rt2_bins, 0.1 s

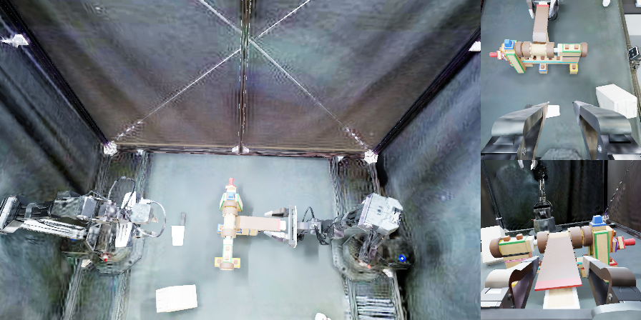R 76 -113 131, 5 100 -4, 99 -5 -12, 60. L 1 254 332, 1 -59 -81, -100 0 -1, 29. Camera -220 6 1246, 44 0 -90, 3 -100 2

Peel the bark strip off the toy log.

0 128 128 128 128 128 128 0 128 128 128 128 128 128 130
